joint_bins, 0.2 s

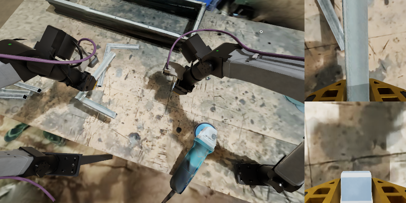R joints 39 118 87 -41 -14 -30, 329 -82 54, 8 37 -93, 95 -32 -5, 29. L joints -23 89 65 -50 1 0, 304 267 111, 26 -13 -96, -40 -92 1, 19. Camera 64 2 577, 34 3 -94, 4 -100 -2

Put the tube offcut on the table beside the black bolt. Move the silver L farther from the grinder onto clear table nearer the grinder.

120 126 126 127 126 124 0 112 131 130 129 125 123 0
